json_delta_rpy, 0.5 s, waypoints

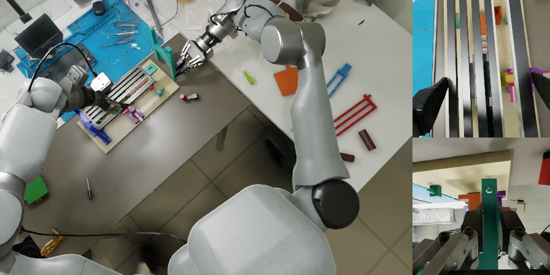R 574 -153 67, -6 89 -46, -100 -5 4, 16. L 585 50 103, 10 -48 -87, -98 -20 0, 84. Camera 98 34 1074, 22 -14 -96, -55 -84 0

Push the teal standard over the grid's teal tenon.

{"right": {"position": {"x": -1.7, "y": 19.5, "z": -15.1}, "rotation": {"roll": -2.6, "pitch": -2.9, "yaw": 10.4}, "grip": 0.00}, "left": {"position": {"x": 0.0, "y": 0.1, "z": 0.1}, "rotation": {"roll": -0.1, "pitch": 0.0, "yaw": 0.0}, "grip": 0.43}}
